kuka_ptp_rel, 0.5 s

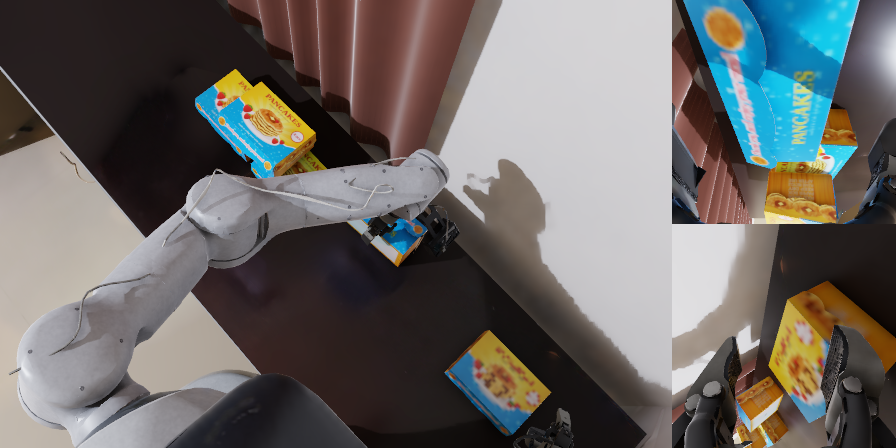R joints -88 -62 88 -99 17 42 15, 468 -287 125, 70 22 -68, -65 -21 -73, 60. L joints 19 -75 -17 -45 43 -55 -72, 515 200 128, -2 11 -99, -100 -8 1, 120. Camera 200 7 1344, 18 20 -96, 74 -67 0

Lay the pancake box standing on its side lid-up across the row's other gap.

R: GRIP(60.5)
L: PTP_REL {A1 0.28, A2 -2.95, A3 5.69, A4 7.68, A5 6.29, A6 0.01, A7 11.89}
L: GRIP(105.8)
